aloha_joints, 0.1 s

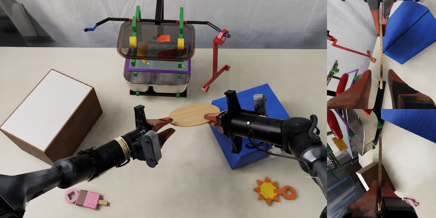R joints -1 87 -45 77 47 3, 337 -145 191, 47 69 -55, -61 -19 -77, 4. L joints -35 97 -41 25 -41 35, 316 -34 183, 57 -79 -24, -61 -20 -77, 25. Camera -20 -20 849, 50 0 -86, 1 -100 0
[-0.609, 1.688, -0.707, 0.434, -0.716, 0.616, 0.24, -0.019, 1.511, -0.782, 1.346, 0.819, 0.055, 0.04]

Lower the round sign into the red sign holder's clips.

[-0.650, 1.729, -0.770, 0.361, -0.672, 0.662, 0.25, -0.019, 1.511, -0.782, 1.346, 0.819, 0.055, 0.00]
